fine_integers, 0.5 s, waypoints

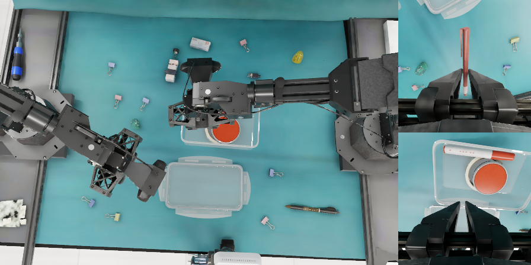R -6 4 123, 1 -2 -100, 8 -100 2, 7. L -123 194 123, 1 1 -100, -91 42 0, 9. Camera -237 -1 969, 24 1 -97, 4 -100 0
-577,372,12302,31175,1203,106,674,-12295,19401,12266,-16896,26334,42,888

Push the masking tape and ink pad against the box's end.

769,1632,12102,31307,-127,-67,0,-12234,19404,12245,-16807,26337,66,0
